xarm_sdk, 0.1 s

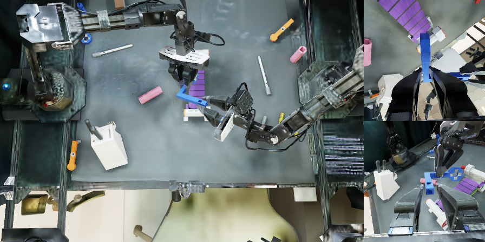R -82 -27 193, 50 83 -26, 80 -55 -24, 23. L -21 24 158, -62 -10 -78, -41 -80 43, 11. Camera -291 28 1039, 18 1 -98, -1 -100 -1
right.set_servo_cartesian([-82.1, -27.2, 192.7, -136.3, -69.3, 13.4])
right.set_gripper_position(317)
left.set_servo_cartesian([-20.8, 24.2, 157.7, 150.9, 27.3, -41.6])
left.set_gripper_position(153)

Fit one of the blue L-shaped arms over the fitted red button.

right.set_servo_cartesian([-97.7, -54.1, 202.2, -137.8, -69.5, 15.9])
right.set_gripper_position(324)
left.set_gripper_position(0)
